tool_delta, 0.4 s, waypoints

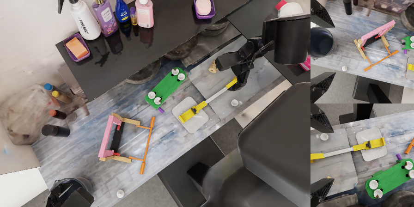R 298 753 277, -15 98 -12, -35 7 93, 103. L -223 615 -161, 3 98 21, 76 11 -64, 103. Camera 950, 0 98 22, 100 0 0

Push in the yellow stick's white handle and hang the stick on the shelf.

R369498576493464472500 L500500500
